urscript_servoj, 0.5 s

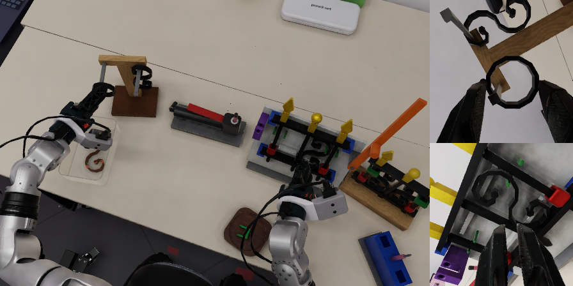R joints -29 -23 19 -30 82 -7 -70, 363 -128 147, 94 -6 -33, -32 -48 -82, 11. L joints -13 67 6 16 53 -29 -4, 378 326 154, 95 -17 -24, -13 48 -87, 47. Camera 75 -34 922, 34 12 -93, 32 -95 0
servoj([-0.5005, -0.3964, 0.3383, -0.5317, 1.4341, -0.1180, -1.2227]) # right
rq_move(220) # right
servoj([-0.2253, 1.1643, 0.1131, 0.2870, 0.9276, -0.5079, -0.0660]) # left
rq_move(108) # left

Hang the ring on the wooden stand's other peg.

servoj([-0.2201, 1.1704, 0.1182, 0.2780, 0.9265, -0.4975, -0.0774]) # left
rq_move(41) # left
